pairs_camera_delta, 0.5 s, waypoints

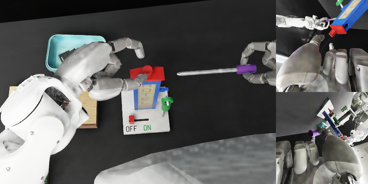R 258 -55 744, -61 26 75, 3 95 -31, 17, tips -43 -83 195, -42 -108 196, -24 -79 96, -4 -83 91, 16 -88 80. L 5 -49 603, 83 4 56, -13 -95 27, 34, tips -46 73 198, -45 115 197, -25 76 99, -5 79 94, 14 82 84. Camera 871, 0 -31 -95

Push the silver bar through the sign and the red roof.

R: position x=-30 y=+8 z=-70 rotation rx=+0.4 ry=-1.1 rz=-2.5 grip=-7 little little_x=+0 little_y=+0 little_z=+0 | L: position x=+0 y=+0 z=+0 rotation rx=-0.2 ry=-0.5 rz=+0.0 grip=+3 thumb thumb_x=+0 thumb_y=+1 thumb_z=+0 index index_x=+0 index_y=-1 index_z=+0
